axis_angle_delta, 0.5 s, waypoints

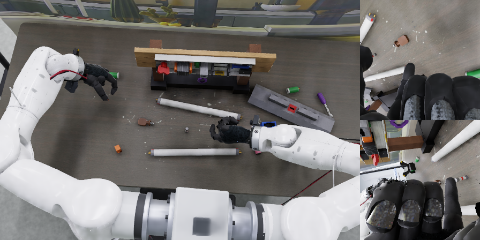R 361 -89 125, 52 17 -84, 6 -98 -16, 44, tips -9 -128 207, -3 -179 199, 2 -128 109, 15 -127 98, 24 -125 89. L 415 331 186, -67 -46 -59, 72 -17 -68, 49, tips -27 128 196, -16 185 192, -18 123 105, -6 123 92, 0 126 80. Camera -41 48 1253, 34 1 -94, 7 -100 1

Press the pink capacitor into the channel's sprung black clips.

right position: -5.0 -14.7 -6.1; rotation: -0.41 0.78 0.48 34.9; gripper: 4.6; thumb: 0.0 0.0 0.0; index: 0.1 0.1 0.0
left position: 0.0 0.0 0.0; rotation: 0.26 -0.96 -0.06 0.1; gripper: 5.0; thumb: 0.1 0.0 0.0; ring: 0.0 0.0 0.0
